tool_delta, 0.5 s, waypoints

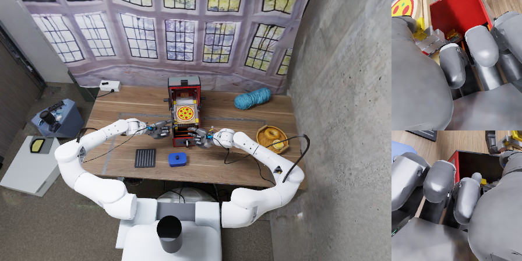R -13 1138 675, -94 6 34, -4 -100 8, 32, tips -46 -143 236, -43 -185 237, -15 -137 142, 7 -135 145, 23 -142 130. L -99 1149 733, 97 0 24, 0 100 0, 38, tips -39 140 232, -38 188 232, -12 139 145, 10 140 147, 28 145 133. Camera 1350, 2 86 52, 100 -2 0

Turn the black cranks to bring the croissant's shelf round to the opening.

R478527455493492492503t500500500i500500500r500500500 L494499479500499500515t498494501i498507501m500500500
